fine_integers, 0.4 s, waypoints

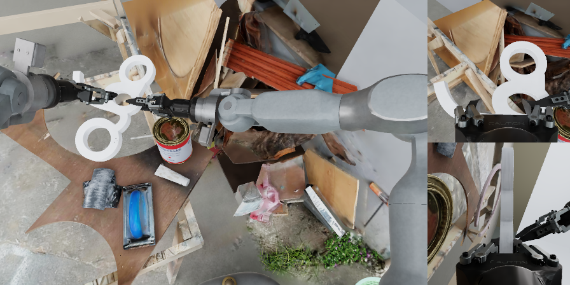R 612 202 210, 38 92 -9, -20 18 96, 20. L 641 266 240, 56 -38 -74, -53 -85 3, 73. Camera 127 70 798, 48 -10 -87, -20 -98 0
61193,20197,21030,1377,20432,17729,2042,64102,26551,23994,26346,-7402,10025,7325

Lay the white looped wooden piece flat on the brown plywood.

61199,20188,21058,1377,20431,17731,0,65624,25415,20745,26128,-7727,10052,6540
